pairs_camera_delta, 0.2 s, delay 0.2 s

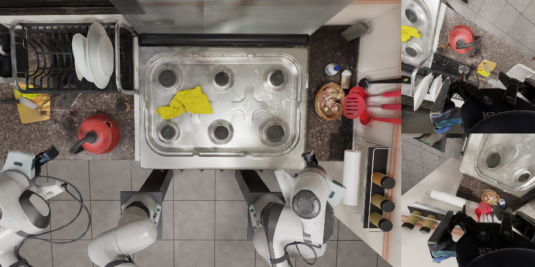R 401 109 1022, 42 -19 89, -38 -93 -2, 72. L -542 70 1015, -12 -33 94, -88 46 6, 87. Camera 1372, 0 11 -99

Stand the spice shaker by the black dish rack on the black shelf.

R: position x=-68 y=-5 z=+19 rotation rx=-0.4 ry=-2.7 rz=-5.7 grip=+1 | L: position x=+0 y=+0 z=+0 grip=+1
